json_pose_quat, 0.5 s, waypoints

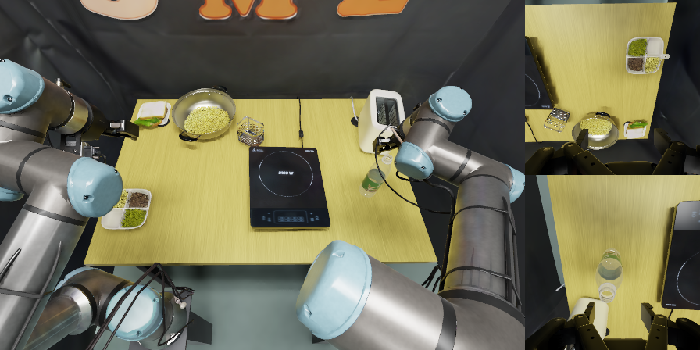R 440 -392 267, 33 -3 -94, 0 100 -3, 65. L 368 362 426, 47 0 -88, 2 100 1, 88. Camera -91 11 956, 54 -1 -84, -1 -100 1
{"right": {"position": [0.440, -0.392, 0.267], "rotation": [0.168, -0.002, 0.986, -0.014], "gripper": 0.065}, "left": {"position": [0.368, 0.362, 0.426], "rotation": [0.243, 0.008, 0.970, 0.001], "gripper": 0.088}}

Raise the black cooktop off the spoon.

{"right": {"position": [0.440, -0.207, 0.254], "rotation": [0.108, -0.009, 0.973, -0.203]}}
